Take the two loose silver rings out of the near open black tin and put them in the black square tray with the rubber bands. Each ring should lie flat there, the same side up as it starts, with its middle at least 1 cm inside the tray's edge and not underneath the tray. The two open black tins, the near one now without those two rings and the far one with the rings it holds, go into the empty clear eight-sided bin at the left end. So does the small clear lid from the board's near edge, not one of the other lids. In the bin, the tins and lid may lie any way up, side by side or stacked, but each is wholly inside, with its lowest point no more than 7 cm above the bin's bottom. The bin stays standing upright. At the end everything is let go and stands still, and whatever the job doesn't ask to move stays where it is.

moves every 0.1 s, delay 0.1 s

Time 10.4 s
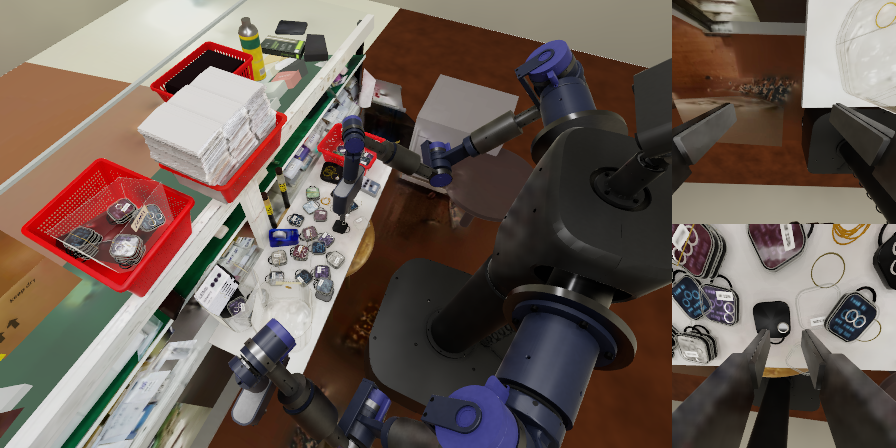C558 R507744411494599490545512589030e586711431 L460729272500600501541499591090e509717245

hold
R499509498500497500500
R499518496500495500500
R500519496500495500500
R500517497500496500500
R500512498
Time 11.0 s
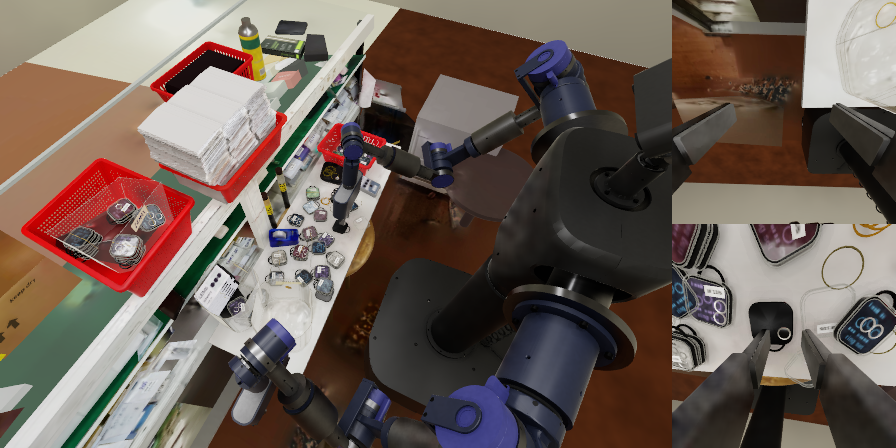C558 R507750410494599490539511591030e587712431 L460729272500600501541499591090e509717245

R500509499
R500504500
Re499500505
Re499500505
hold
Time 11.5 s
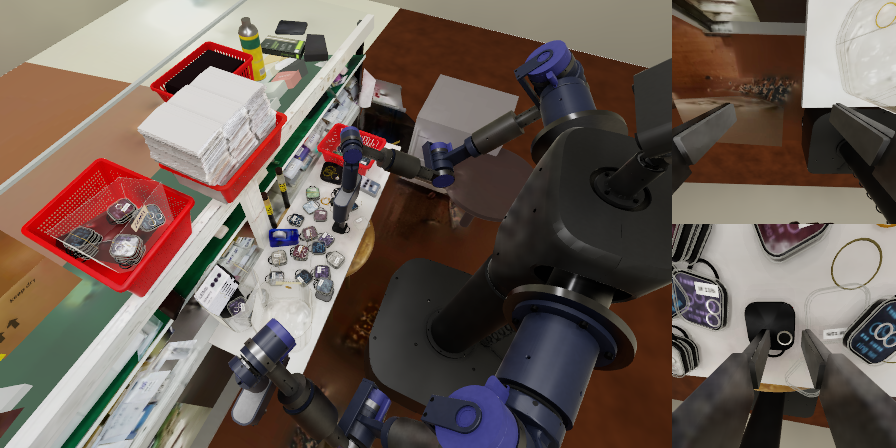C558 R507753409494599490538512592030e588713432 L460729272500600501541499591090e509717245

hold
hold
R501501500500500500479
R500501500500500500479
R500501500500500499492
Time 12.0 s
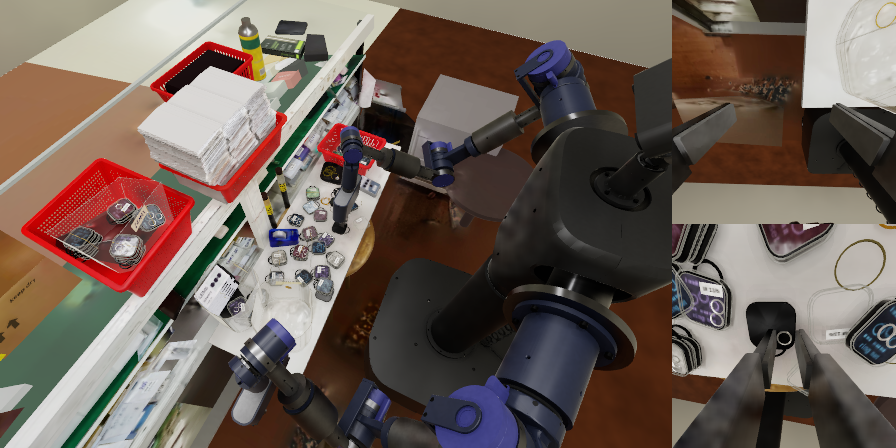C558 R506753409493599489538513592016e588713432 L460729272500600501541499591090e509717245

hold
hold
hold
R501494501500500500506
R501487501
R500485500
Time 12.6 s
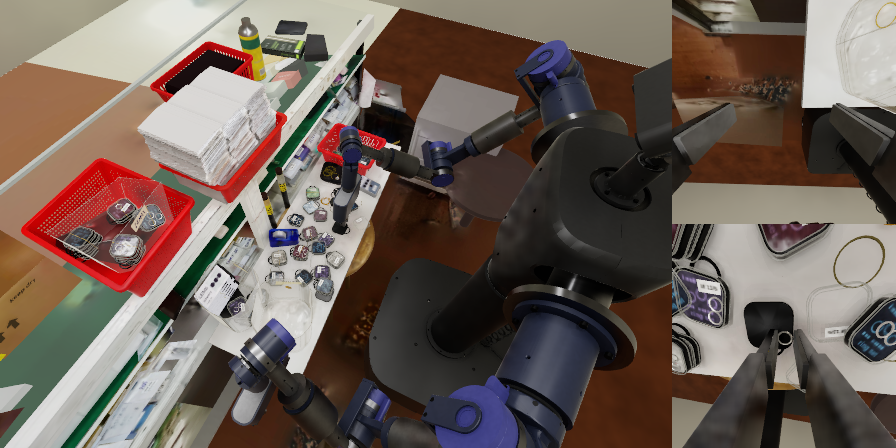C558 R507752409495599489538512592015e587712432 L460729272500600501541499591090e509717245

R499486500
R500492500
R500497500
hold
hold
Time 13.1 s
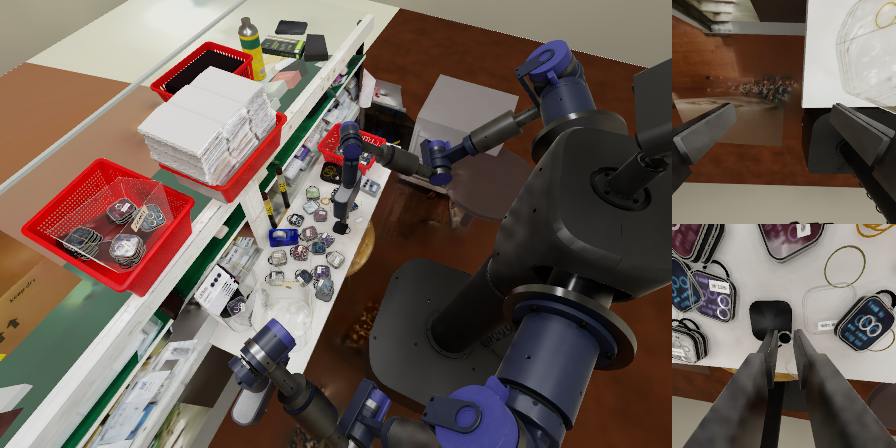C558 R507748409496599489538511592015e585711433 L460729272500600501541499591090e509717245

R499497506501494500500
R497493513501487501500
R494490523502480501500
R494490530503474501500
R492493535503472501500
R492496537503471501500
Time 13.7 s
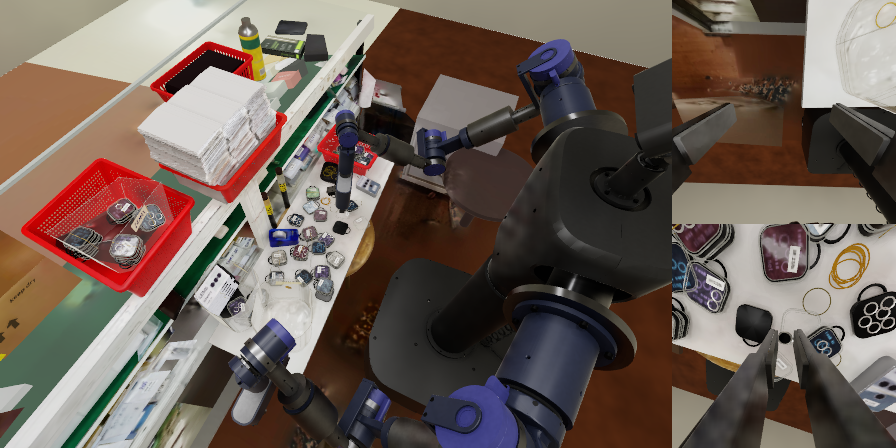C558 R505744420496600492503508600015e581708443 L460729272500600501541499591090e509717245

R492498538503471501500
R492499538503471501500
R492500538503471501500
R492500538503471501500
R492499538503471501500
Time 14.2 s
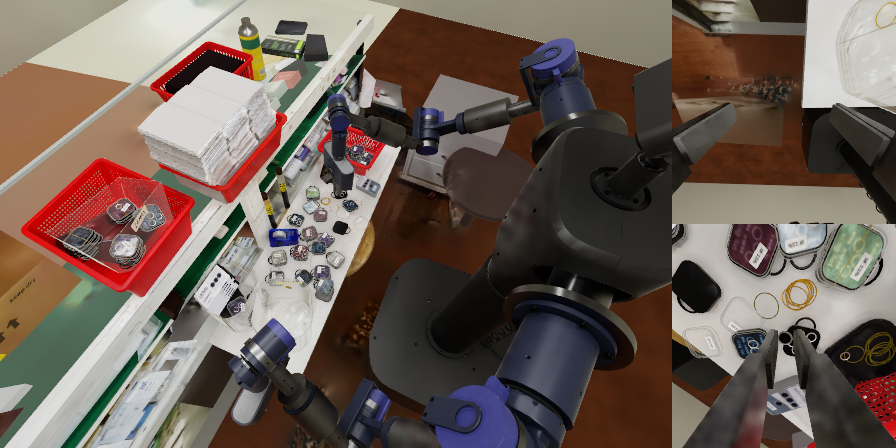C558 R500744439498600496449502586015e577703460 L460729272500600501541499591090e509717245

R492499538503472501500
R492499538503472501500
R492500538503471501500
R492503535503472501500
R493506533503473501500
